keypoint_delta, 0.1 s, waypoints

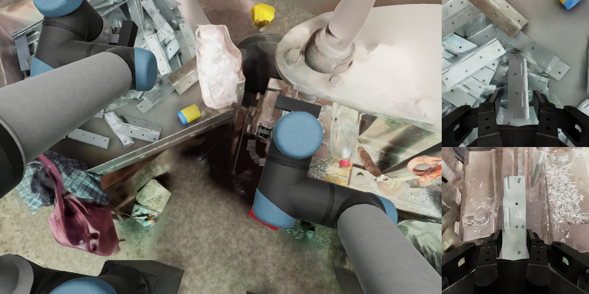R 155 674 292, 12 92 37, 95 0 -31, 32. L -258 645 500, 13 97 22, -18 24 -95, 43. Camera 759, 0 93 37, 100 0 0

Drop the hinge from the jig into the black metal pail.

R498491496531501489470501508 L500500500500500501501500501
